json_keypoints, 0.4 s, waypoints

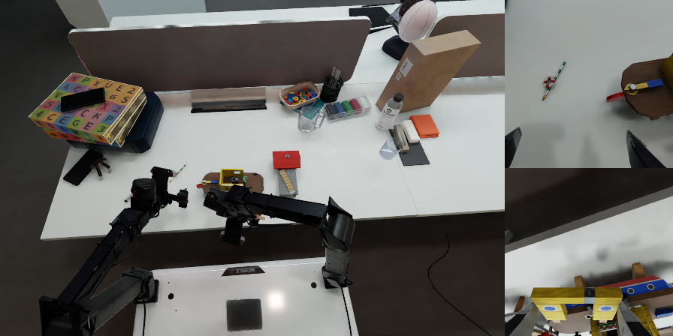R 213 -9 104, 29 -2 -96, 33 94 8, 65. L 306 214 140, 72 -23 -66, -30 -95 -1, 87. Camera -124 -36 981, 50 -3 -87, -7 -100 -1
{"right": {"points": [178.3, -6.9, 218.7, 199.5, -48.9, 100.3, 227.4, 31.3, 107.5]}, "left": {"points": [219.2, 241.5, 218.5, 289.5, 163.5, 139.5, 322.0, 265.3, 140.2]}}

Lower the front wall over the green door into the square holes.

{"right": {"points": [191.4, -56.1, 281.0, 180.2, -51.3, 155.9, 230.3, 0.0, 175.5]}, "left": {"points": [219.4, 241.6, 218.7, 289.4, 163.3, 139.6, 322.1, 265.6, 140.2]}}
